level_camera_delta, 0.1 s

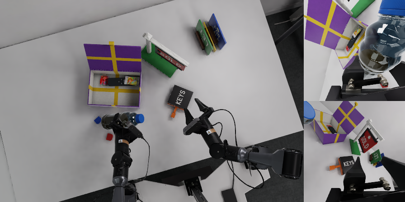R 158 1274 111, -42 39 82, 61 -55 57, 61. L -141 1355 52, -7 67 74, 51 66 -55, 66. Camera 1470, -1 99 10, 100 1 0

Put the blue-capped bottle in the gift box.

R500500500500500500501 L485481512492503518460
